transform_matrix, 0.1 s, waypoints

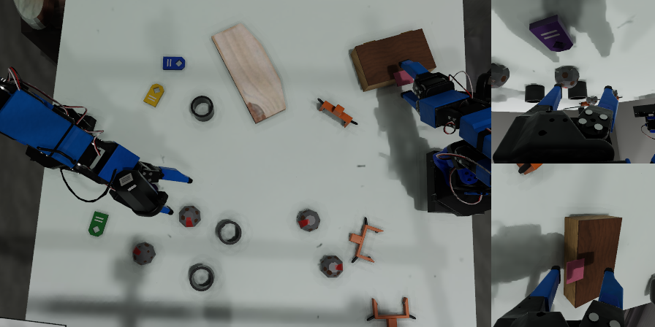R 154 -244 61, 51 24 -83, 75 35 56, 46. L -80 127 46, -32 -68 -66, 88 -48 7, 51. Camera -118 1 722, 16 2 -99, 12 -99 0
right matrix: -0.424 0.752 0.505 0.154 0.906 0.351 0.238 -0.244 0.001 0.558 -0.830 0.061; gripper: 0.046
left matrix: 0.360 0.876 -0.321 -0.080 0.557 -0.478 -0.679 0.127 -0.748 0.066 -0.660 0.046; gripper: 0.051

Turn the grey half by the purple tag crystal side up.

right matrix: -0.403 0.760 0.510 0.160 0.915 0.333 0.226 -0.248 0.002 0.558 -0.830 0.060; gripper: 0.045
left matrix: 0.340 0.876 -0.343 -0.088 0.559 -0.481 -0.675 0.127 -0.756 0.038 -0.653 0.041; gripper: 0.050
